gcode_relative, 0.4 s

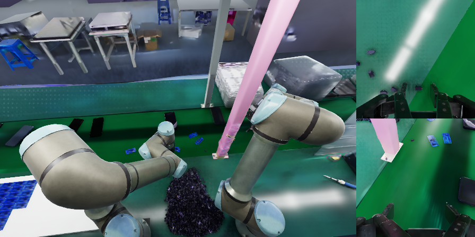R 530 -401 85, -18 52 -84, 94 34 0, 87. L 377 93 23, 0 0 -100, 86 50 0, 42. Camera -71 65 939, 64 -4 -77, -8 -100 -2

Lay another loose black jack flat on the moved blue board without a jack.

T1 G91 G1 X0.0 Y0.0 Z0.0 A0.0 B0.0 C0.0 S87.1
T2 G91 G1 X-0.5 Y-0.1 Z-3.9 A0.0 B0.0 C0.0 S2.1
